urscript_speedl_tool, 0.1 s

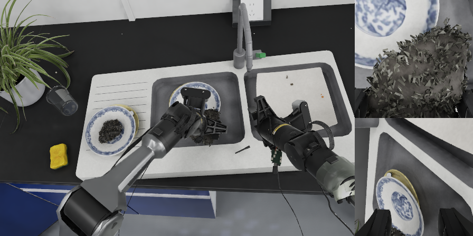R 100 708 380, -30 65 70, 28 76 -58, 35. L -50 733 384, 12 91 39, 96 0 -27, 69. Camera 855, -14 86 49, 99 16 0

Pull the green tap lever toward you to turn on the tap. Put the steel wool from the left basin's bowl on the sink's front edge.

speedl(in_tool([-0.005, 0.008, -0.007, 0.00, 0.00, 0.00]), a=5) # right
rq_move(162) # right
speedl(in_tool([-0.161, 0.084, -0.008, -0.14, -0.01, 0.29]), a=5) # left
rq_move(89) # left
